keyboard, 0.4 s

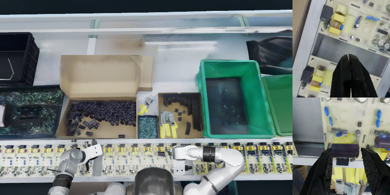R 131 914 98, 2 99 11, -100 2 -7, 35. L -245 904 84, 34 94 11, 35 -2 -94, 0. Camera 1006, -1 92 39, 100 1 0

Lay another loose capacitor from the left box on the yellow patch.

R> f7 w1 i2 e1 x6
